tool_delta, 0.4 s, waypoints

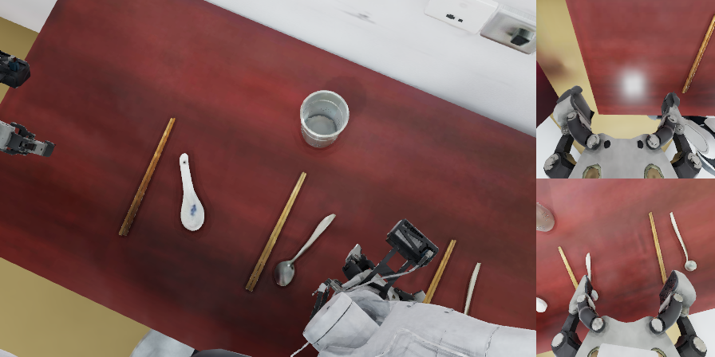R 191 1013 57, 36 84 40, 73 0 -68, 119. L -428 1014 291, 8 98 19, 92 0 -39, 120. Camera 1142, 0 98 21, 100 0 0

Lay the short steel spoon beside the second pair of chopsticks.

done
